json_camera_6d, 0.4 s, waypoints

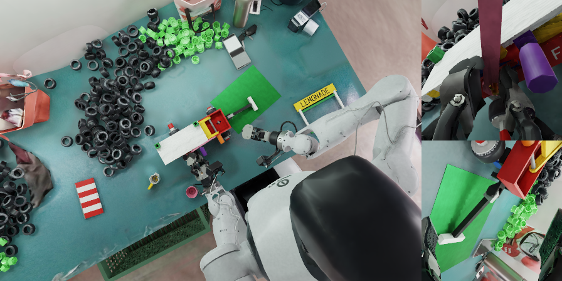R 163 -33 1156, -75 -20 63, -62 -10 -78, 110. L -76 59 1166, -49 -87 3, 69 -37 63, 15. Camera 1265, 0 -4 -100
{"right": {"position": [0.163, -0.033, 1.156], "rotation": [-0.218, 0.975, 0.045, -0.622, -0.103, -0.776], "gripper": 0.110}, "left": {"position": [-0.076, 0.059, 1.166], "rotation": [0.534, -0.328, -0.780, 0.686, -0.371, 0.625], "gripper": 0.015}}

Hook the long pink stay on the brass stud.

{"right": {"position": [0.163, -0.034, 1.156], "rotation": [-0.219, 0.975, 0.045, -0.622, -0.104, -0.776], "gripper": 0.110}, "left": {"position": [-0.073, 0.056, 1.170], "rotation": [0.665, -0.400, -0.631, 0.561, -0.291, 0.775], "gripper": 0.000}}
